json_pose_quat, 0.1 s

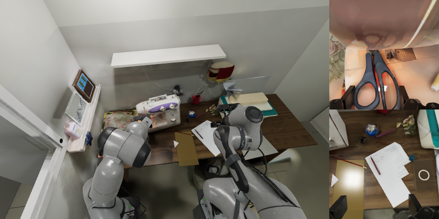R 345 -360 386, 45 -1 -90, -1 -100 1, 88. L 581 142 95, 62 3 -79, 5 -100 0, 66. Camera -127 -2 1159, 63 -3 -77, -8 -100 -3
{"right": {"position": [0.345, -0.360, 0.386], "rotation": [0.005, 0.973, -0.001, 0.229], "gripper": 0.088}, "left": {"position": [0.581, 0.142, 0.095], "rotation": [0.008, -0.944, -0.023, -0.328], "gripper": 0.066}}

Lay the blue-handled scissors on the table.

{"left": {"position": [0.579, 0.146, 0.092], "rotation": [0.009, -0.947, -0.023, -0.320], "gripper": 0.045}}
